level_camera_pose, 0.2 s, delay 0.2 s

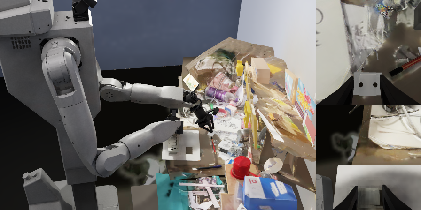R 87 1264 1610, 5 71 70, 100 -1 -6, 31. L 297 1276 1630, 58 76 -27, -42 -1 -91, 34. Base. Camera 1307, 0 56 83, 100 0 0
R522816653505571570600499494031 L574819657558576473458499409034 B500500500

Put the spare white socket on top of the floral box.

R522816653505571570600499493031 L574819657558577473458499409011
